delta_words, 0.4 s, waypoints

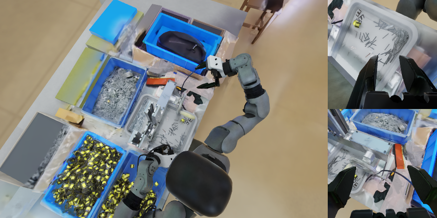R 146 590 302, -81 59 -3, -2 3 100, 82. L 12 747 5, 45 81 37, 11 37 -92, 33. Camera 853, 0 96 27, 100 0 0

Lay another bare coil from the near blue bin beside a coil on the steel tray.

R right 0 L left 57 up 17 near 77 tipnear 7 cw 17 tipleft 21 open 1
